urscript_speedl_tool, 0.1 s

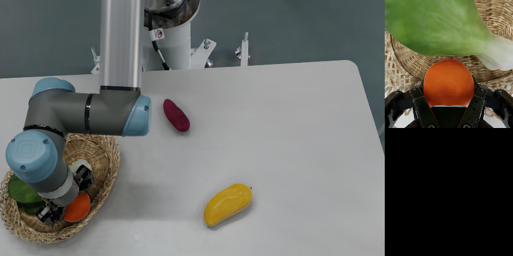R -267 934 289, 0 100 1, 61 0 79, 71. Camera 973, 0 89 46, 100 0 0

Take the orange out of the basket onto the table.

speedl(in_tool([-0.002, -0.002, -0.059, 0.00, 0.00, 0.00]), a=5)
rq_move(165)
